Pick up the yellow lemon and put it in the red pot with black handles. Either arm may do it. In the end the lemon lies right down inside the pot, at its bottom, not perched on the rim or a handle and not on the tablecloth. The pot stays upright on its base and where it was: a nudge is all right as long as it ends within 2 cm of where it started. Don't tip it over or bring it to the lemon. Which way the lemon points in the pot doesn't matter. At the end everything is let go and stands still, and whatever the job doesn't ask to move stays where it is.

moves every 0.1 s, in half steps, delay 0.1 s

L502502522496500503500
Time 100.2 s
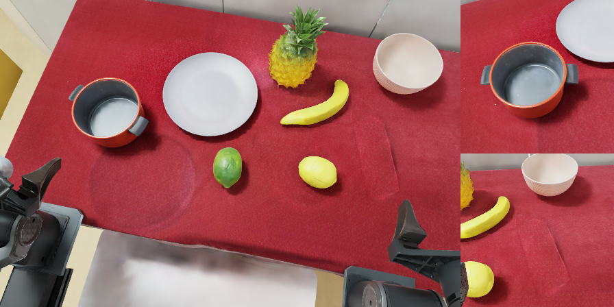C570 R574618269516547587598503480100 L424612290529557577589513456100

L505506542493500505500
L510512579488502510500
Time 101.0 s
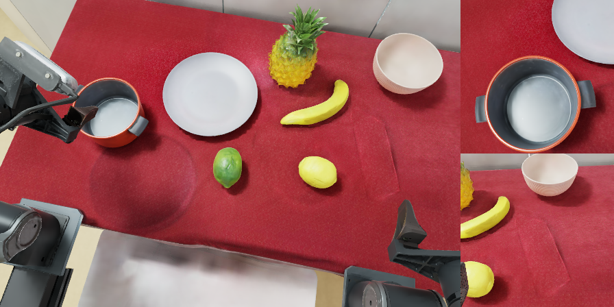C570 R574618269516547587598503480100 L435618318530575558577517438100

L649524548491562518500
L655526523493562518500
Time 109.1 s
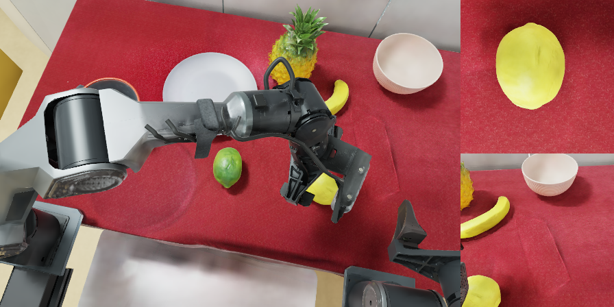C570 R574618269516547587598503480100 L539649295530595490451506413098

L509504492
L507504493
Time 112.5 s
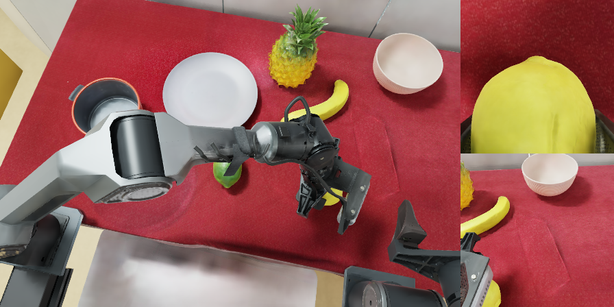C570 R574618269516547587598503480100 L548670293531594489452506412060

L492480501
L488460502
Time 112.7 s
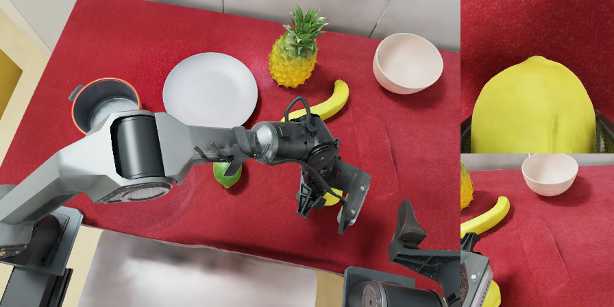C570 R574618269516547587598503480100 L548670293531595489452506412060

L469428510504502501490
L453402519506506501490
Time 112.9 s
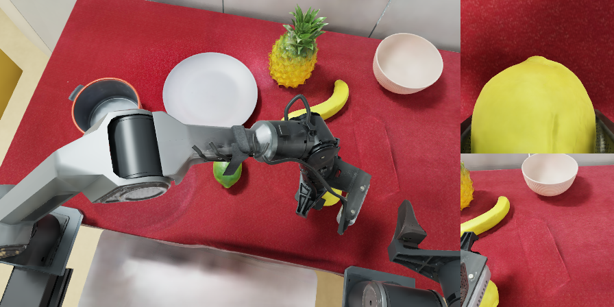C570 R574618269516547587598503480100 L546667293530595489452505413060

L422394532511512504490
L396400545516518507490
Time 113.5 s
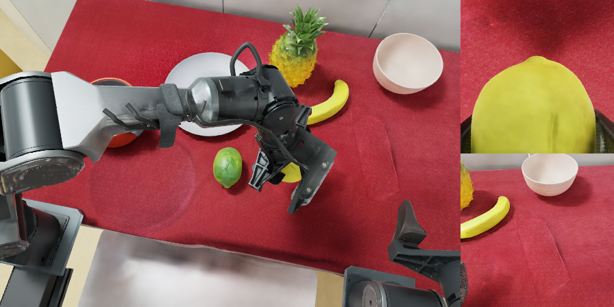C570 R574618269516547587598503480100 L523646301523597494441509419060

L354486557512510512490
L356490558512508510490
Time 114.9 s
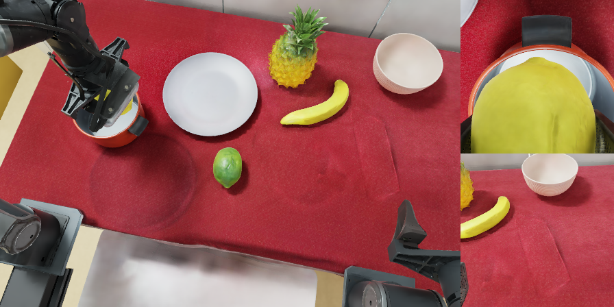C570 R574618269516547587598503480100 L441642332501600500452501412060

L458524503495496507490
L478516500
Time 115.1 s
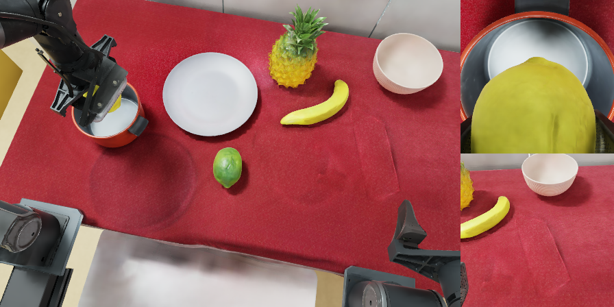C570 R574618269516547587598503480100 L436644333500600499454499411060

L488508500
L492506499
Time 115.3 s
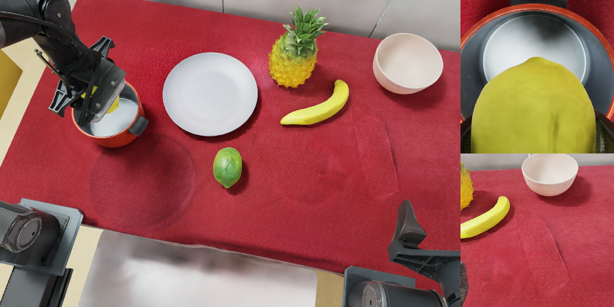C570 R574618269516547587598503480100 L436645333499600498454498411060

L492506499
L492506499
L494506499
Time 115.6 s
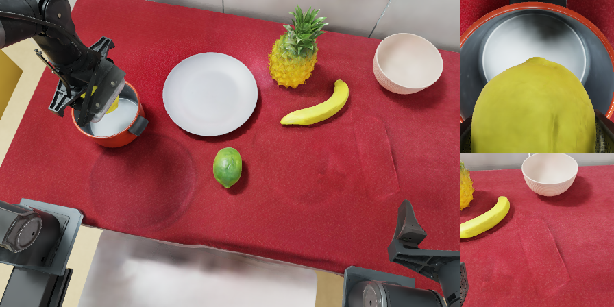C570 R574618269516547587598503480100 L435645333499600498454498411060

L496504499
hold
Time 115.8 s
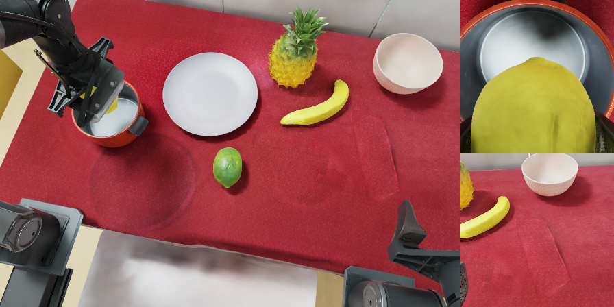C570 R574618269516547587598503480100 L435645333498600498454497411060

hold
hold
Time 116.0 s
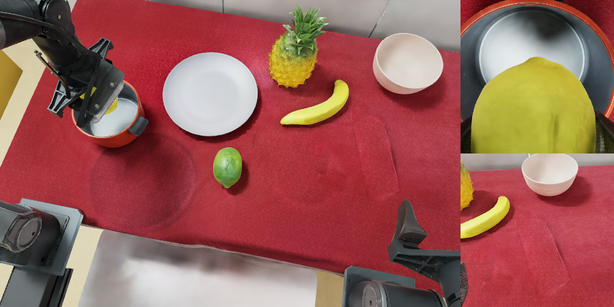C570 R574618269516547587598503480100 L435645333498600498454497411060

hold
L496516503
L495532507
L494564509
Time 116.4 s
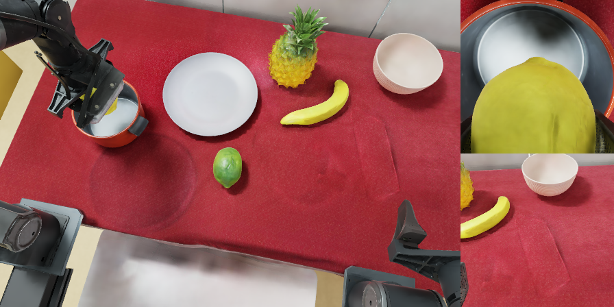C570 R574618269516547587598503480100 L434647333498600497454497411060

L496588509
L497586507
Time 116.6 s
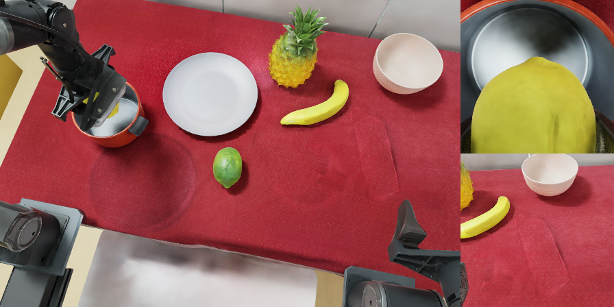C570 R574618269516547587598503480100 L434652333498600497455496411060

L499572506
L501548506
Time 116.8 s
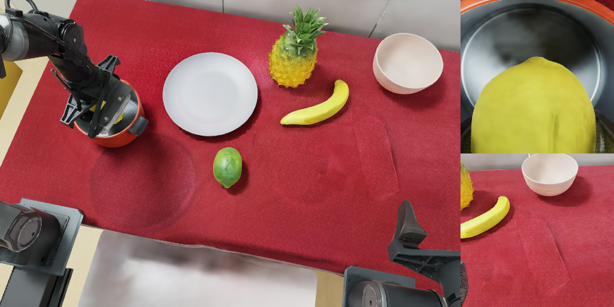C570 R574618269516547587598503480100 L433660334498600497454496411060

L501534504
L500522502
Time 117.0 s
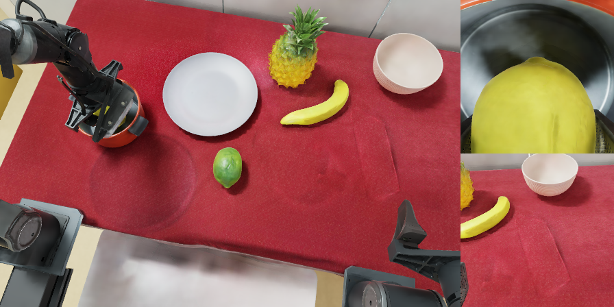C570 R574618269516547587598503480100 L433664334498600497454497411060

L500514502
L500506502
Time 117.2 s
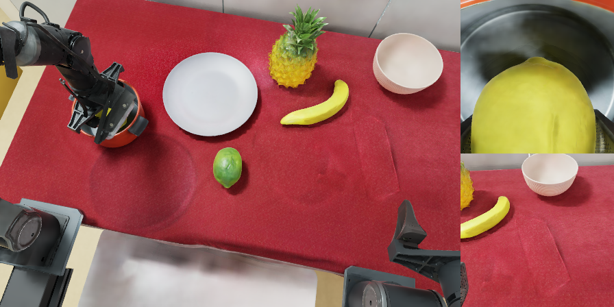C570 R574618269516547587598503480100 L433666334498600498454497411060

hold
hold
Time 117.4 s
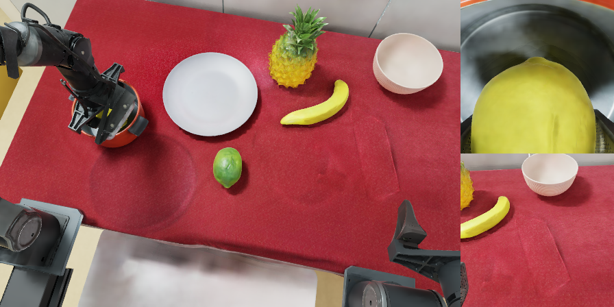C570 R574618269516547587598503480100 L433667334498600498454497411060

hold
L502500500500500500515
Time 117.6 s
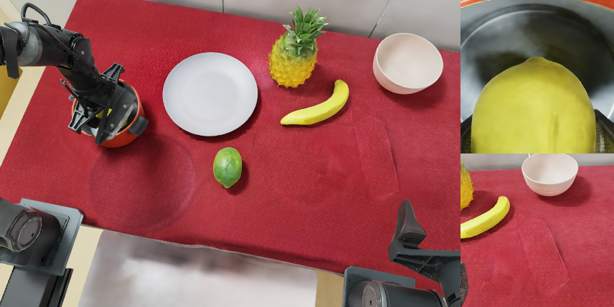C570 R574618269516547587598503480100 L433667334498600498454497411060

L500500500500500500515
L500500500500500500511
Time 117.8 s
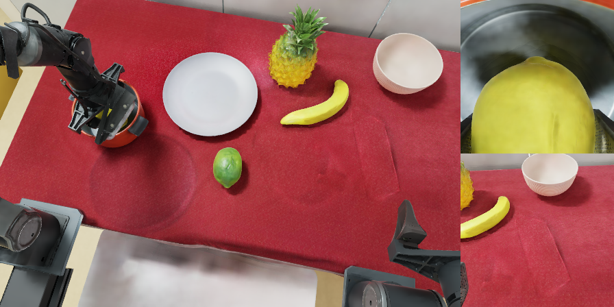C570 R574618269516547587598503480100 L433667334498600498454497411067

hold
hold
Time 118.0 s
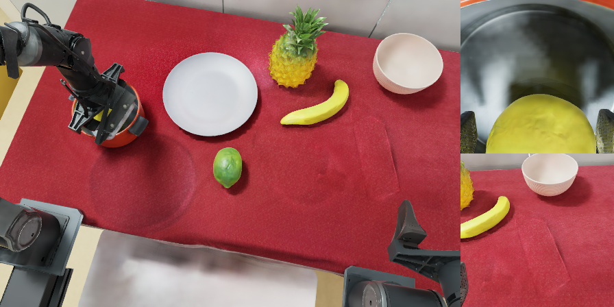C570 R574618269516547587598503480100 L433667334498600498454497411073

hold
L502484500
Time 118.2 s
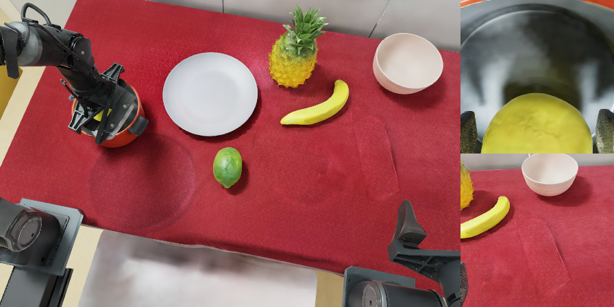C570 R574618269516547587598503480100 L433667334498600498454497411073

L502466500
L502436500
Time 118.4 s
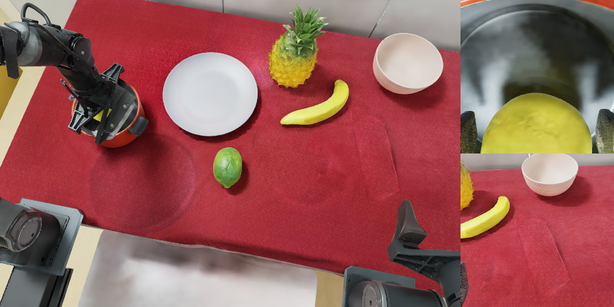C570 R574618269516547587598503480100 L433666334498600498454497411073

L502410502
L502388500500500500526
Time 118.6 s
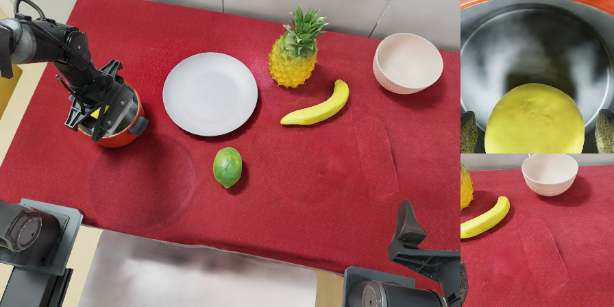C570 R574618269516547587598503480100 L433661334498600498454497411073

L502376498500500500526
L499386496500500500513
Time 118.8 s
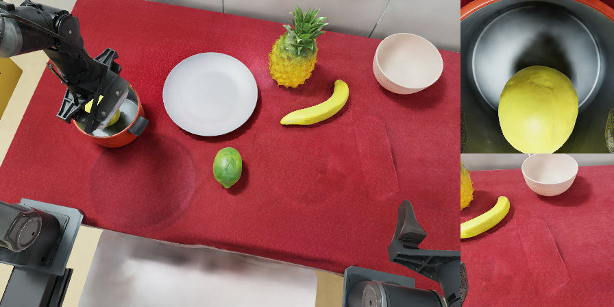C570 R574618269516547587598503480100 L434652335498600498454497411091

L499402496
L499440496
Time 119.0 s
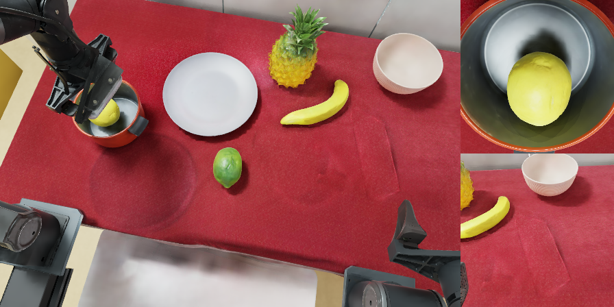C570 R574618269516547587598503480100 L434643335498600498454498411098

L499468496
L500486498
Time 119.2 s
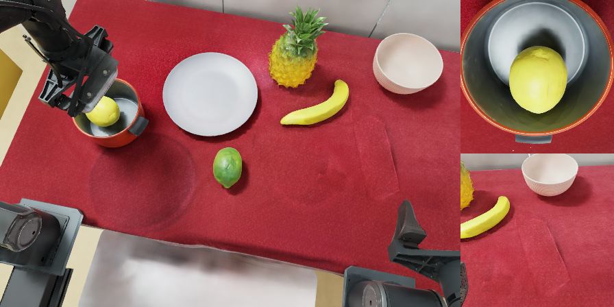C570 R574618269516547587598503480100 L434639335498600498454497411098

L500488500
L500490500
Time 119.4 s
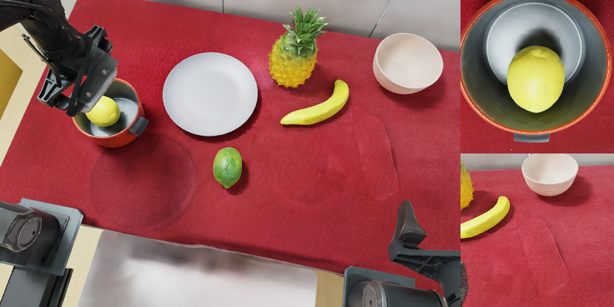C570 R574618269516547587598503480100 L434638334498600497454497411098

L500494500
hold
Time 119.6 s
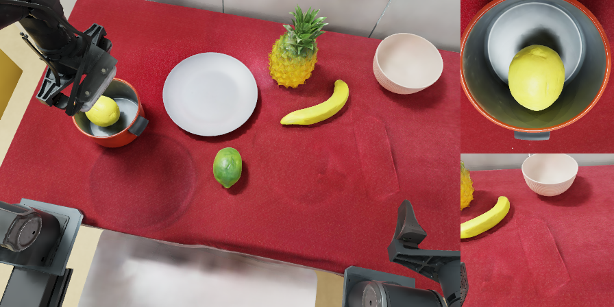C570 R574618269516547587598503480100 L434638334498600498454497411098

hold
hold
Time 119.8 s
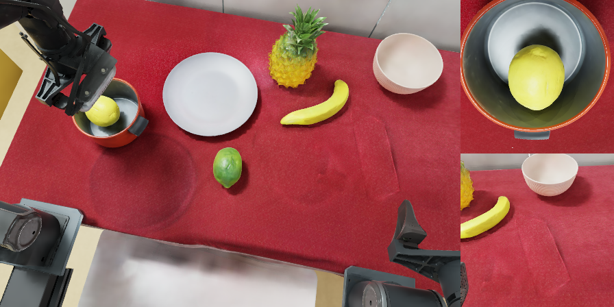C570 R574618269516547587598503480100 L434637334498600498454497411098

hold
hold
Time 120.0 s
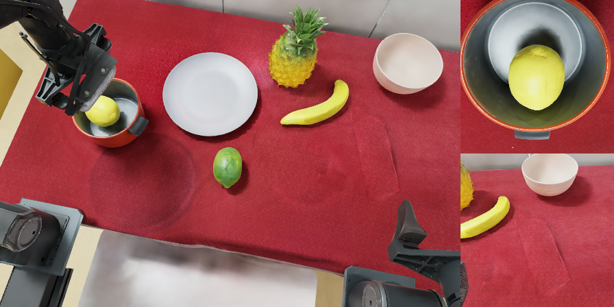C570 R574618269516547587598503480100 L434637334498600498454497411098

hold
hold
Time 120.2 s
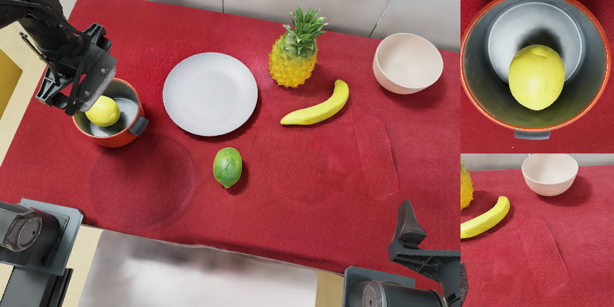C570 R574618269516547587598503480100 L434637334498600498454497411098

hold
hold
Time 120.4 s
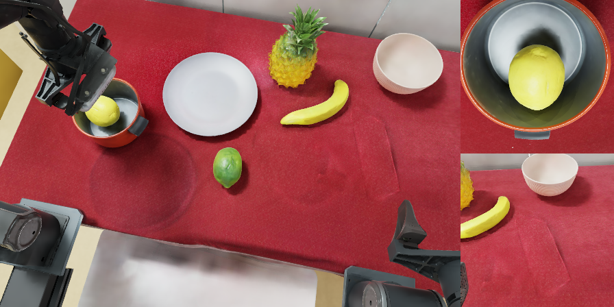C570 R574618269516547587598503480100 L434637334498600498454497411098

hold
hold
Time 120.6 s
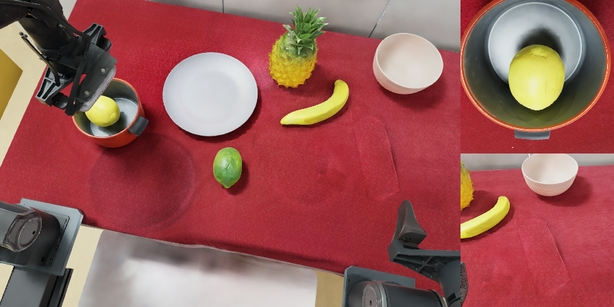C570 R574618269516547587598503480100 L434637334498600498454497411098

hold
hold
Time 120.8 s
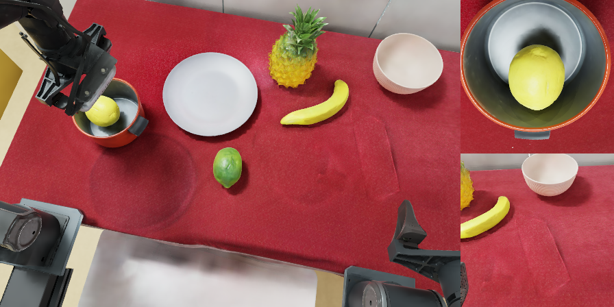C570 R574618269516547587598503480100 L434637334498600498454497411098

done
